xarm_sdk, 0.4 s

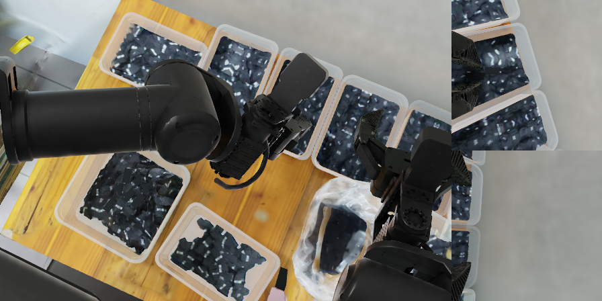R 501 -240 129, 83 10 -55, 14 -99 3, 95. L 443 -73 55, 52 -14 -85, -26 -97 0, 21. Camera 178 -88 960, 17 9 -98, 47 -88 0
right.set_servo_cartesian([501.0, -240.1, 129.3, 176.8, -56.3, 10.5])
right.set_gripper_position(850)
left.set_servo_cartesian([442.7, -73.0, 54.9, -179.8, -32.3, -15.2])
left.set_gripper_position(190)

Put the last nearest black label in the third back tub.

left.set_servo_cartesian([399.2, -43.1, 109.4, -180.5, -28.3, -13.8])
left.set_gripper_position(194)
